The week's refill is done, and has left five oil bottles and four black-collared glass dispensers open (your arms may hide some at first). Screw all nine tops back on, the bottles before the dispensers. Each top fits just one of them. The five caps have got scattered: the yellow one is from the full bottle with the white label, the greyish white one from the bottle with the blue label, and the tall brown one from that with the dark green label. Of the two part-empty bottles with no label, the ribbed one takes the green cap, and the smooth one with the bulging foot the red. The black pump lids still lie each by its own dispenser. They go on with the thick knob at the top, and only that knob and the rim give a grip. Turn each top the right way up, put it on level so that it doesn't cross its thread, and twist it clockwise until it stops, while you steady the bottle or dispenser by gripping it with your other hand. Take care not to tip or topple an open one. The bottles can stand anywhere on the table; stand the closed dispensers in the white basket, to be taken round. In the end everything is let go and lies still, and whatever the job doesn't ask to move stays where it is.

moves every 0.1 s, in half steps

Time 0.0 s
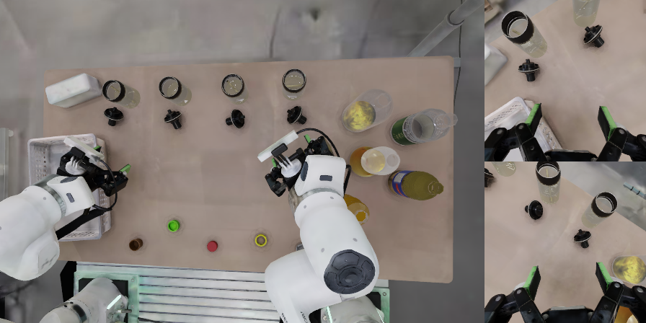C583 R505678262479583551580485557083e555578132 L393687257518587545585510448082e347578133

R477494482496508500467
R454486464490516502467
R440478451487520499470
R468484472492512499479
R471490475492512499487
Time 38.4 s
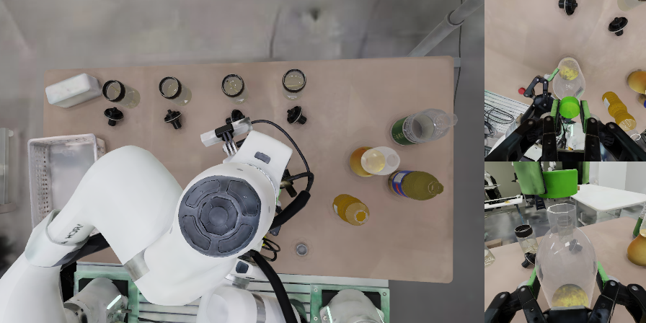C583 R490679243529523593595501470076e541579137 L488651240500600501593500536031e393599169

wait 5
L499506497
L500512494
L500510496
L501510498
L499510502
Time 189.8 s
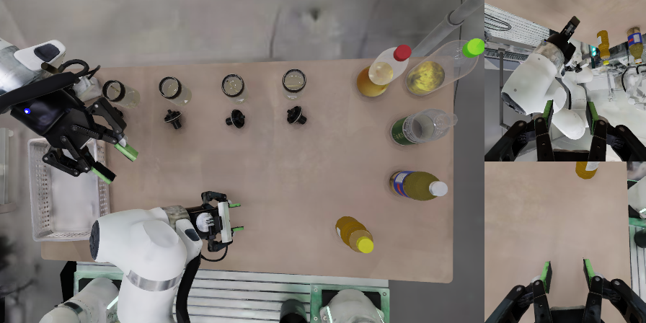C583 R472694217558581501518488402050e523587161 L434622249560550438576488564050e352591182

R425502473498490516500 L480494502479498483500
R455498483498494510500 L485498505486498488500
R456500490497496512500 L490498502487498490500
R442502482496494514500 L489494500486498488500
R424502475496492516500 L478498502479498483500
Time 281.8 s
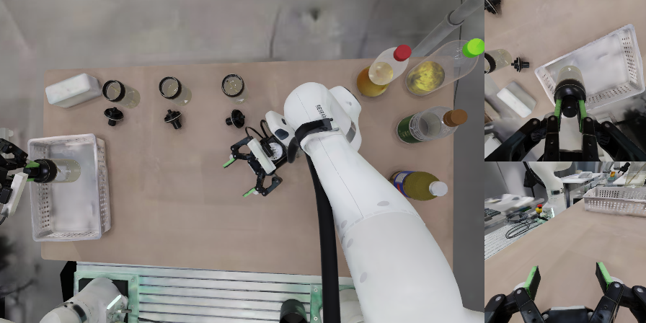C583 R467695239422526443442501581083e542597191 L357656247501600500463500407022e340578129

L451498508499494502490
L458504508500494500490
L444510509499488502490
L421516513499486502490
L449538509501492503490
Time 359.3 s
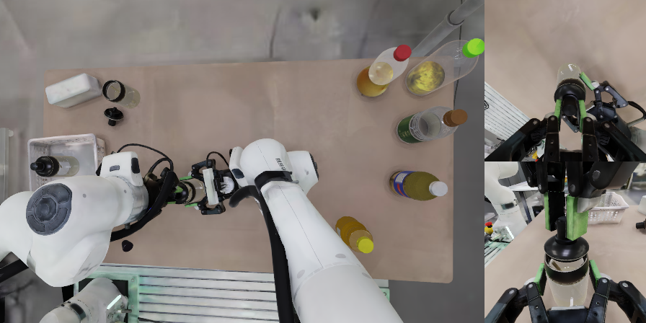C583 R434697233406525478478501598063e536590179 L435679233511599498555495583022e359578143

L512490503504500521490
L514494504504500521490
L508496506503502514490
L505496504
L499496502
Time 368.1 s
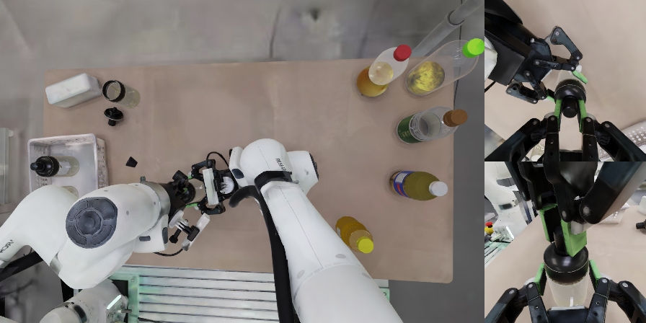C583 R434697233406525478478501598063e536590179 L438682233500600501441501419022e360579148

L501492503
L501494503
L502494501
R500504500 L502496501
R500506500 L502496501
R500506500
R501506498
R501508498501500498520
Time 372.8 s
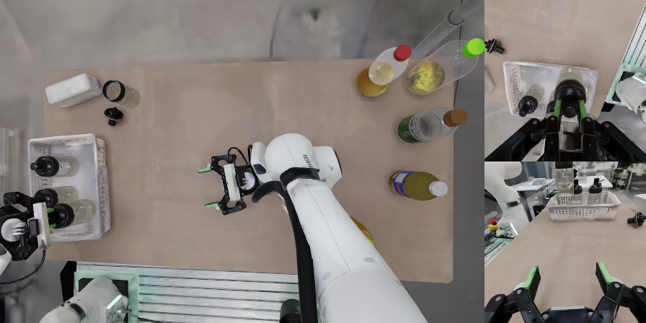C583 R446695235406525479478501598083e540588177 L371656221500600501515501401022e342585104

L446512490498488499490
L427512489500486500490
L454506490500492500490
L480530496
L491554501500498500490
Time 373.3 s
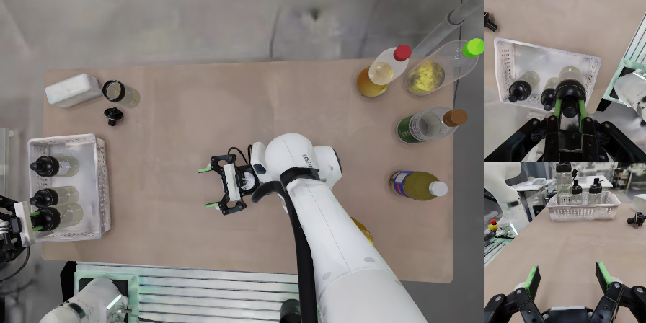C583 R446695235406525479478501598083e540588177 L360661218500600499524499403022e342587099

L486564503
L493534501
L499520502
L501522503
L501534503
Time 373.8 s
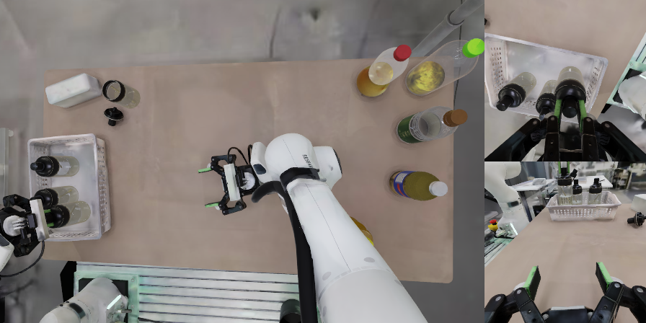C583 R446695235406525479478501598083e540588177 L358670218500600500524500403022e342587099

L502528505
L502518505
L501514503
L501516503
L501516503
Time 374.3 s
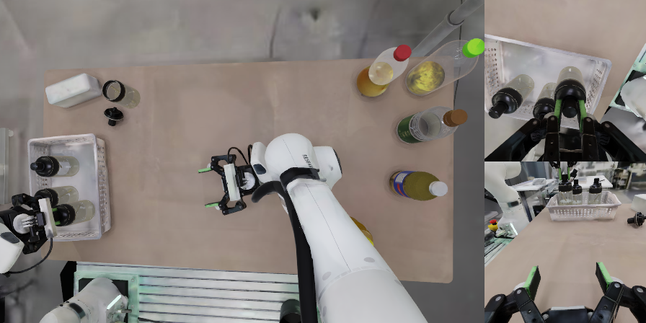C583 R446695235406525479478501598083e540588177 L358675218500600500524500403022e342587100

L502516505
L502512505
L503506503
L501500503
hold
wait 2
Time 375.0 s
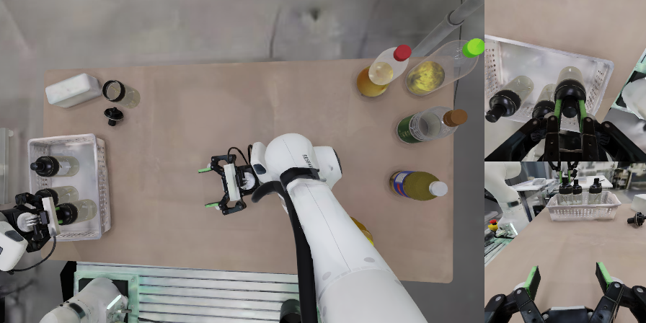C583 R446695235406525479478501598083e540588177 L358677218500600500524500403022e342586101

hold
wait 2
L502506501
L500512500
L500512500
L500512500
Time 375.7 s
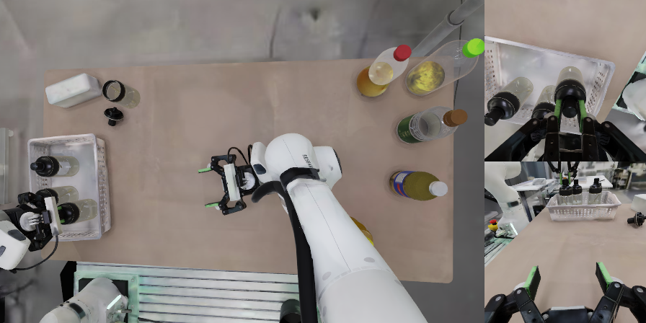C583 R446695235406525479478501598083e540588177 L358679219500600500524500403022e342586102

L500512500
L500512500
L500512500
L500512500
L500512500
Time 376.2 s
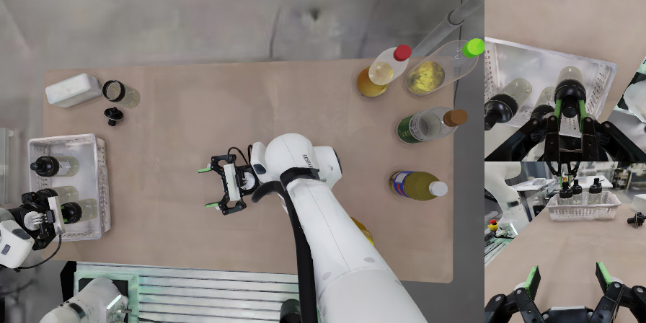C583 R446695235406525479478501598083e540588177 L358681219500600500524500403022e342586102

L500514500
L500516500
L500516500
L500500500
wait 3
R483498525500504500500
R468498552500510500500
R454500570500512500500
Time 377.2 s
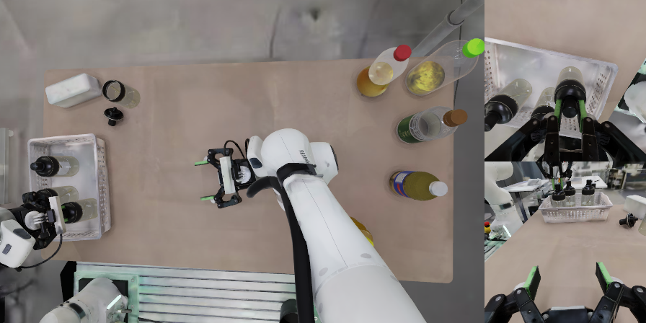C583 R443694242405525483482501598083e539589178 L358682219500600500524500403022e342586103

R468506545500508500500
R471504544500508500500
R469500554500512500500
R454500568500514500500
R466504544500508500500
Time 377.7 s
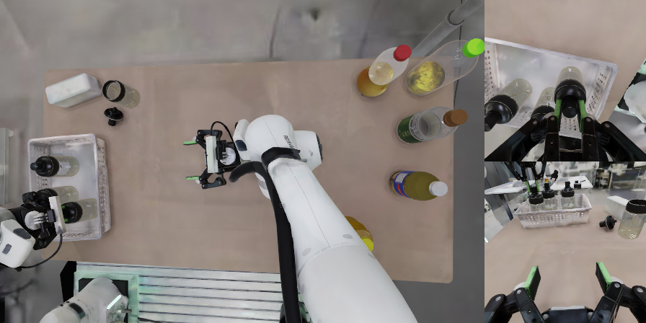C583 R434695255404526491491501600083e535594184 L358682219500600500524500403022e342585103

R472502542500508500500
R470500552499510502500
R456500568500514500500
R466506544500508500500
R471502544500508500500
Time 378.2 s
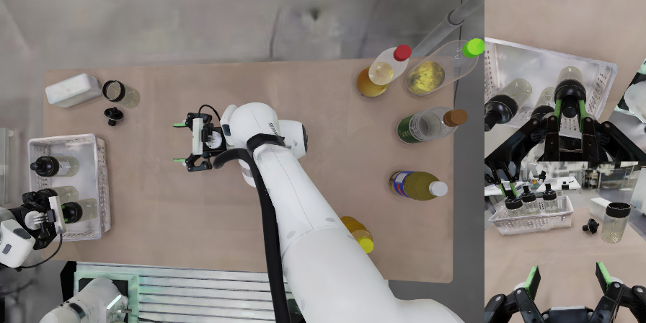C583 R427695266403526499499501600083e531599189 L358682219500600500524500403022e342585103

R469500554499510502500
R458502569500514500500
R466506544500508500500
R471502544500508500500
R469500554499512502500
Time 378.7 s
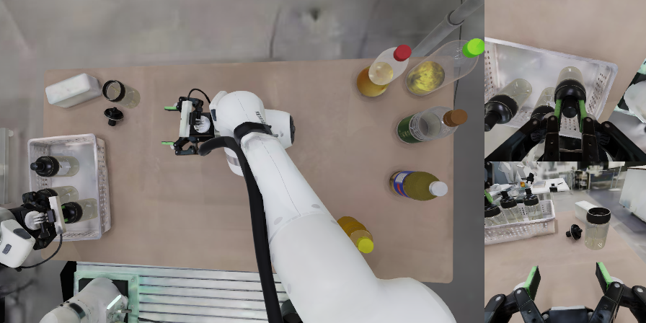C583 R420694279404526507508501600083e528604193 L358682219500600500524500403022e342585103

R460504566500514500500
R465506542500508500500
R476500538500506500500
R483500536502506501500
R479504535502508501500
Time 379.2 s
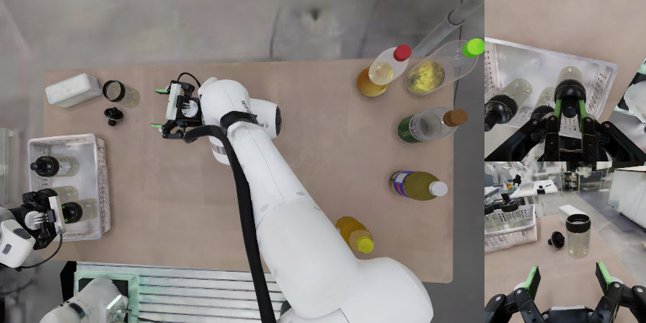C583 R413694290404525514515501599083e523610197 L358682219500600500524500403022e342585103

R478506526
R487502521500504500500
R492502520
R491504516500502500500
R488506514500502500500
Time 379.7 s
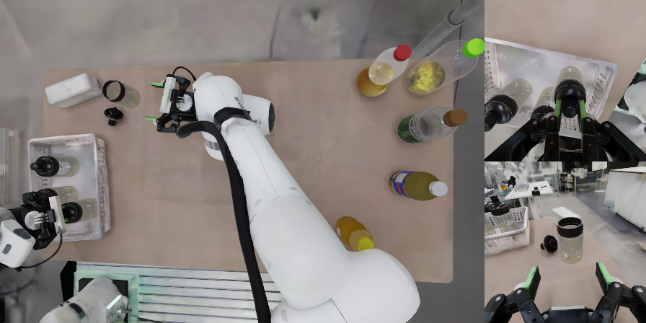C583 R410694295405525517518501598083e521614199 L358682219500600500524500403022e342585103

R489504515500504500500
R491502516
R494502510
R496504505
R497504501
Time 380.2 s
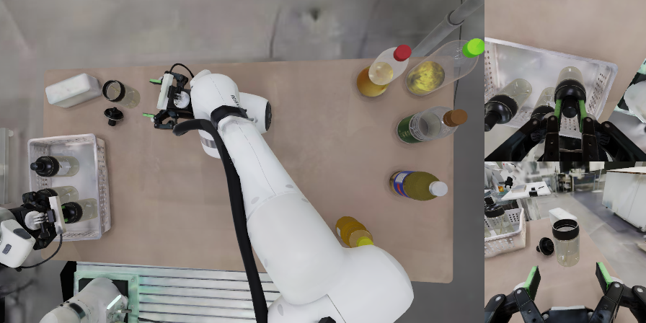C583 R408694297405525519520501598083e520615199 L358682219500600500524500403022e342585103

hold
hold
hold
hold
hold
hold
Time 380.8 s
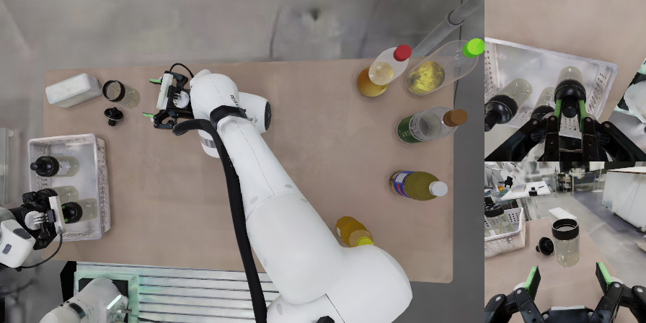C583 R408695297405525519520501598083e519616200 L358682219500600500524500403022e342585103

R472508506 L500500500500500500525
R443514511498502499500 L500500500500500500525
R428520518 L500500500500500500525
R435512516 L501470503502502501518
R447500519 L501442503502502501510
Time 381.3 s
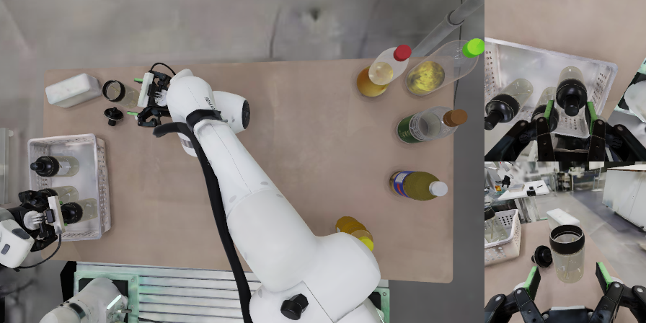C583 R395697299405525519520502598083e512625201 L358679219500600501524501403047e342585103

R452500517 L506442526503490499500
R449502513 L513466551503480497500
R468502508 L513496547502486496500
R485498509 L514504549502486496500
R494498508 L514504554504480495500
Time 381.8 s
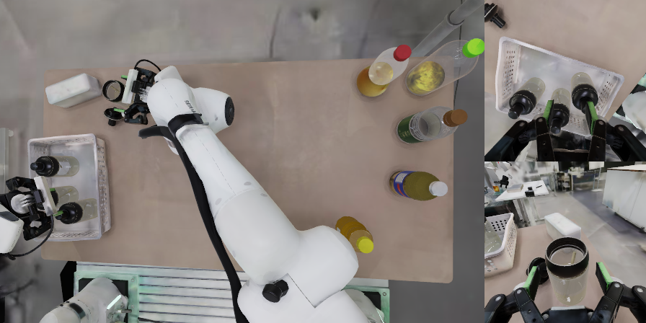C583 R386697301405526519520501598083e507634201 L361673229503600503537502407048e344582111

R489498506 L518510566506480496500
R490502502 L521518569504480495500
L520514567504478495500
R503498503 L517514563504478495500
R502500501500500500460 L518518566504480495500
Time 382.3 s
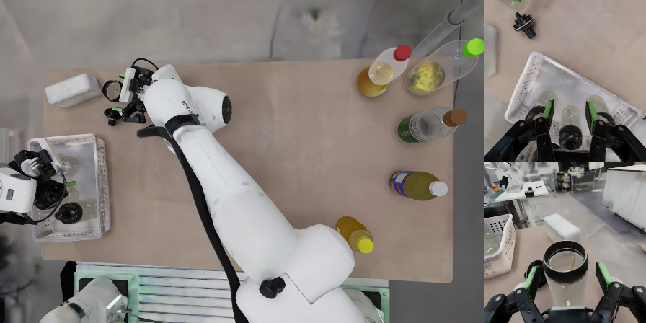C583 R385698302405526519520501598081e506635201 L366677246505600508555504416048e347578127

R503500499500500500460 L518522566505478493500
R503500499500500500460 L517522563504480495500
R501500498500500500460 L520524562504480495500
R500498500500500500460 L520526562504478495500
R500498500502500501460 L516528561505480493500
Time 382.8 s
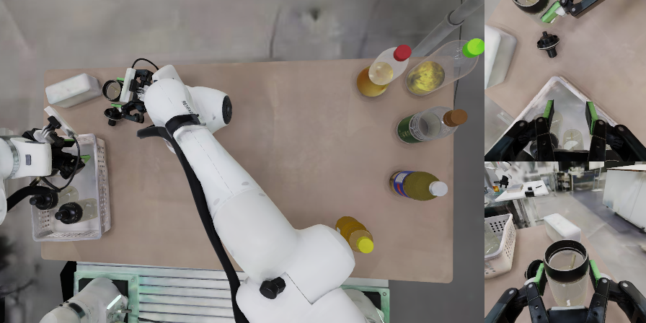C583 R385698302405526519520501598063e506635201 L370683261508599512569504427048e349578141

R500488500500500500460 L516532561503480493500
R500476500 L516532561503480493500
R500470500 L514532560502482494500
R510470491 L517532559502480494500
R522472483500496500490 L517532559503478493500
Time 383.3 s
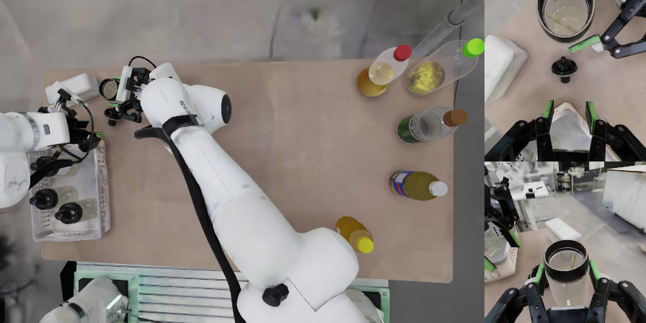C583 R386693301405526519520501598063e508630200 L374693277510598516582501443048e352580158

R528466479 L517532559505480493500
R542472472501492503490 L510520534503490497500
R552490459500490500490 L504504510
R549496460500492500490 L502490496
R551488465500492500490 L499494497
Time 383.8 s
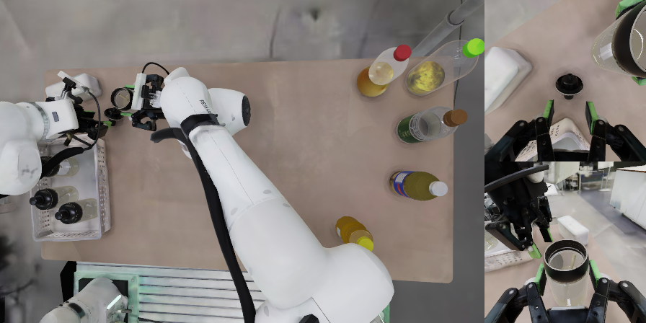C583 R397688293404526513513501599063e516617198 L375696283511598519586500448048e353582165

R549488460499492502490
R548494462499492502490
R552490463501492503490
R549488460501490503490
R546490463500492500490
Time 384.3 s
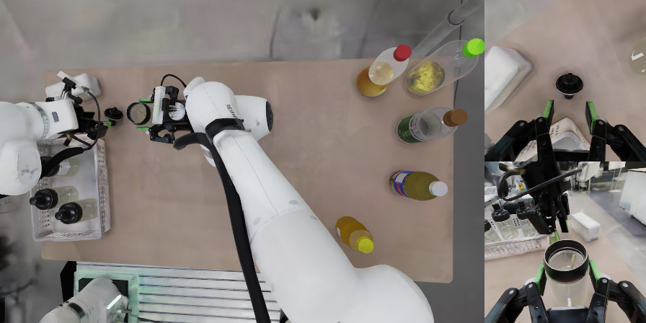C583 R409687283403526505505501600063e524607194 L375696283511598519586500448048e353582165

R551490465500492500490
R552490463500490500490
R548492464500492500490
R552490468499492502490
R551488461499492502490
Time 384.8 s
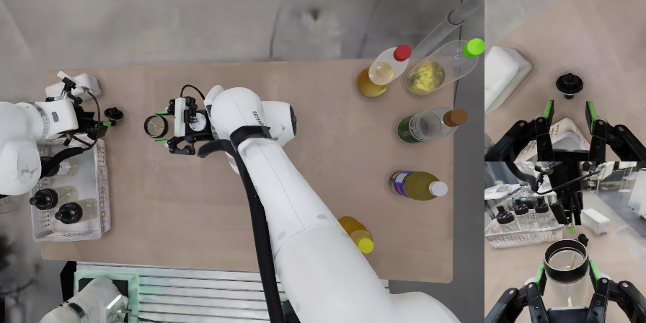C583 R420685275403526499499501600063e530600190 L375696283511598519586500448048e353582165

R550492464500492500490
R553488466500492500490
R548488462500490500490
R547492465499492502490
R552490468499492502490
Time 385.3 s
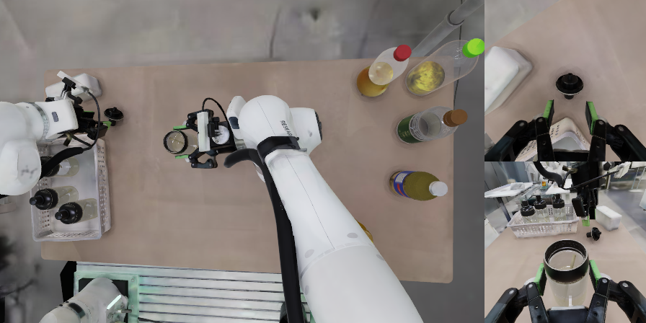C583 R435683264404526490490501600063e537593183 L375696283511598519586500448048e353582165

R553490461500490500490
R549490466500492500490
R551486467499494502490
R547490465499492502490
R549492466500492500490
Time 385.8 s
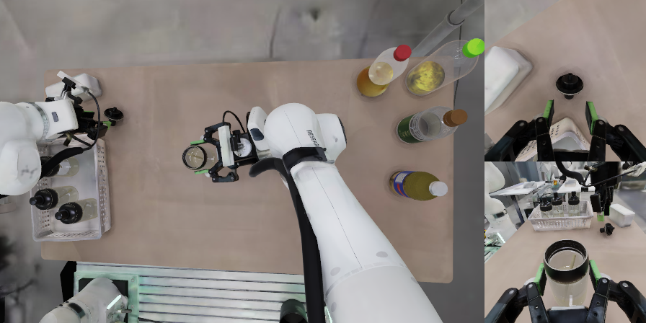C583 R447682255405526483483501598063e541589178 L375696283511598519586500448048e353582165

R528490484
R518492488500496500490
R519494486
R526494485499496502490
R522490490
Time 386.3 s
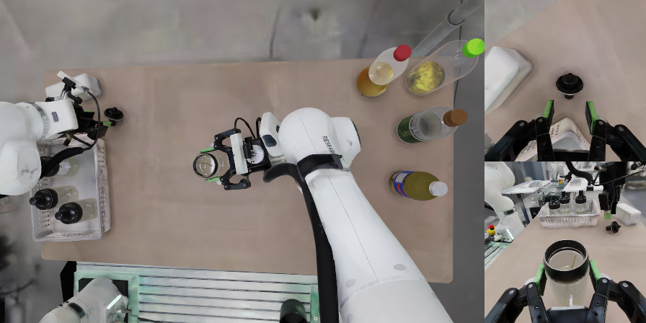C583 R453681251405526480480501598063e543587175 L375696283511598519586500448048e353582165

R514492493
R511496494500498500490
R514494493
R515492495
R513494495499498502490
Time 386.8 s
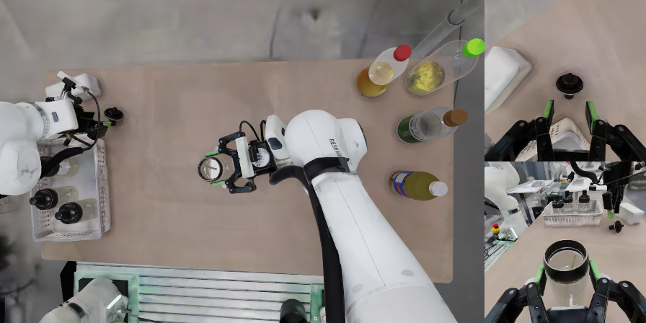C583 R456680248406526478478501598063e544586174 L375696283511598519586500448048e353582165

R509494495
R504496500
R501496503
R501496503
R500496504
R500496504
R500496504
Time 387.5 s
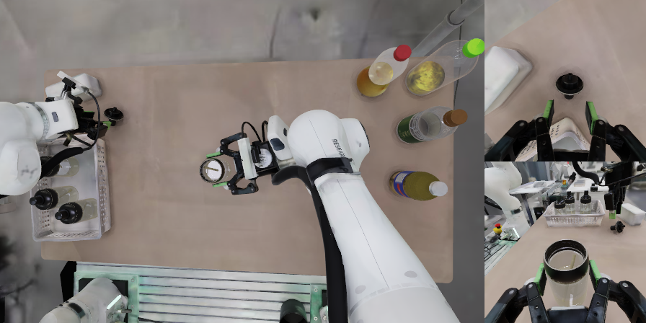C583 R457680247406526477477501597063e545586173 L375696283511598519586500448048e353582165

hold
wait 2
L502530501498502499500
L501560503
L501568507501502498500
L502550510
